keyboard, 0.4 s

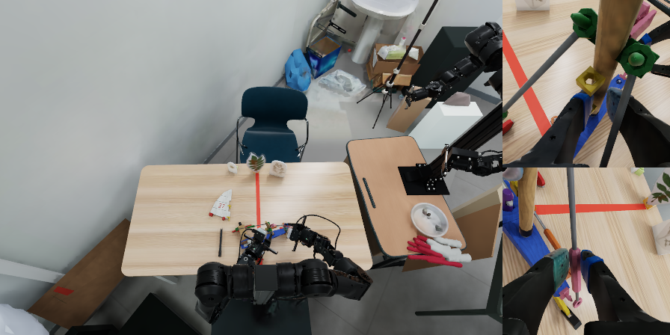R 167 1201 371, -68 50 54, 31 -48 82, 9. L 92 1187 341, 53 37 76, 84 -15 -52, 13. Camera 1329, 1 87 50, 100 -1 0

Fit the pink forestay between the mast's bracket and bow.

R> a1 f3 s1 k1 j1 x9 L> x13
